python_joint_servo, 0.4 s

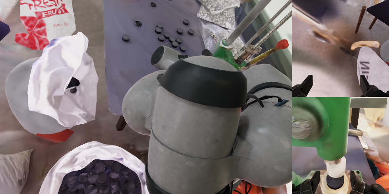R joints -92 -68 125 -161 28 140 110, 191 -691 65, -45 -79 -42, -87 49 0, 61. L joints 8 -63 5 -163 -1 127 12, 349 534 395, 47 0 -89, -1 -100 0, 89. Camera 84 5 690, 26 -50 -82, -56 -77 29
right.servo_j([-1.613, -1.182, 2.176, -2.812, 0.491, 2.442, 1.920])
right.gripper.move(0.061)
left.servo_j([0.135, -1.093, 0.083, -2.842, -0.021, 2.219, 0.202])
left.gripper.move(0.089)

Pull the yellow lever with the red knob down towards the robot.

right.servo_j([-1.543, -1.150, 2.114, -2.801, 0.471, 2.371, 1.919])
